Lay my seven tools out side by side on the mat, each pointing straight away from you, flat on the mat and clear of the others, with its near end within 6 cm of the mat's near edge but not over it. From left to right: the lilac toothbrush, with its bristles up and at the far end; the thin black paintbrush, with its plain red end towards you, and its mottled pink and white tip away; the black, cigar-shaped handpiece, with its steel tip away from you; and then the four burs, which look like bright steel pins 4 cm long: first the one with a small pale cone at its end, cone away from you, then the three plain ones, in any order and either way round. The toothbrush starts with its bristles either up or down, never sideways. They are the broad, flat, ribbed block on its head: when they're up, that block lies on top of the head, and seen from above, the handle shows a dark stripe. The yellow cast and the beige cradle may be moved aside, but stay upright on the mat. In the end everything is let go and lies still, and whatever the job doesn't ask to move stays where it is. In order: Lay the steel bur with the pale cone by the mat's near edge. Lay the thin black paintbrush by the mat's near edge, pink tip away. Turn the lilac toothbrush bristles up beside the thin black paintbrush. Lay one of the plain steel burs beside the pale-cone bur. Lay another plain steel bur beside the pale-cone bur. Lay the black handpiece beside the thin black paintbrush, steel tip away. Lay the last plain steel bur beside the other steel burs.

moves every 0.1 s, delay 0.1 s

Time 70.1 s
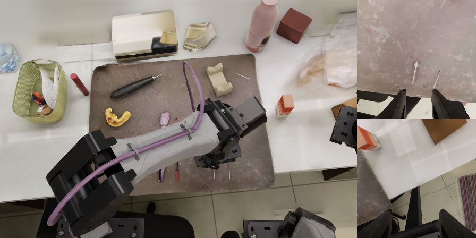C570 R585669301508597522593500464046 L514701299502600501596497529024

L423499520499450502500
L427497522500451501500
L428496524501451500500
L434506522501455500500
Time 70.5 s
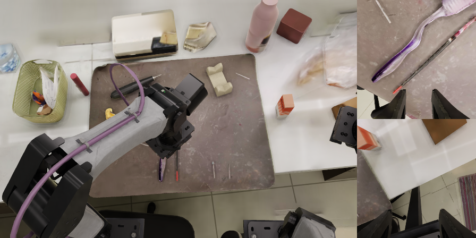C570 R585669301508597522593500464046 L488702307499600499568501574024

L439517518501459500500
L462524511502473500500
L482524507503485500500
L497516506503495500500
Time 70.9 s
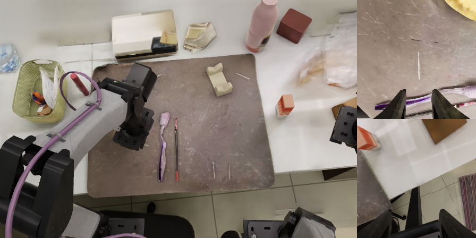C570 R585669301508597522593500464046 L470707312499600498533502595024

L500510505502498500500
L500505504
L499503501
L498503499
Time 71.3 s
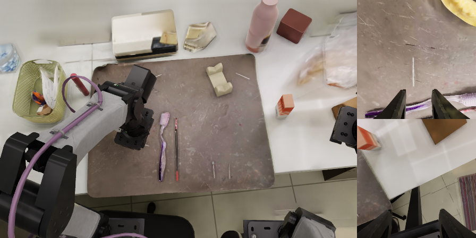C570 R585669301508597522593500464046 L470709313500600501530499595024

L498503498
L498503498
L497503498
L497503498
L497503498
L498503498
L498503498
L498503498
L498503498
L498503498
L498503498
L498502498
L498502498
L498502498
L498502498
L498502498
L498501499
hold
